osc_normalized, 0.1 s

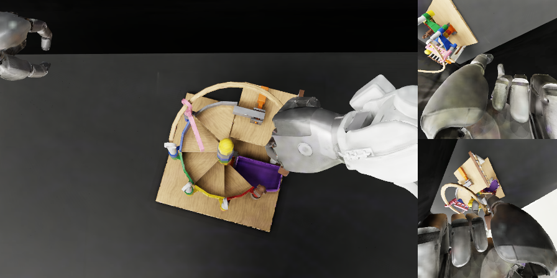R 417 -95 319, 43 -1 -90, -3 -100 -1, 5, tips -43 -87 190, -41 -99 190, -26 -77 96, -8 -80 90, 10 -86 79. L 565 331 250, 3 -26 -97, 99 12 0, 23, tips -46 79 193, -44 110 193, -25 79 99, -6 81 93, 14 87 84. Camera 260 33 1030, 20 0 -98, 2 -100 0

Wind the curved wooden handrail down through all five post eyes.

[0.009, 0.000, -0.001, 0.005, -0.004, 0.024, 1.00, 0.000, 0.000, 0.000, 0.000, 0.000, 0.000, 0.000, 0.000, 0.000, 0.000, 0.000, 0.000, 0.000, 0.000, 0.000, 0.000, 0.000, 0.000, 0.000, 0.000, 0.000, 0.48, 0.000, 0.000, 0.000, 0.000, 0.000, 0.000, 0.000, 0.000, 0.000, 0.000, 0.000, 0.000, 0.000, 0.000, 0.000]
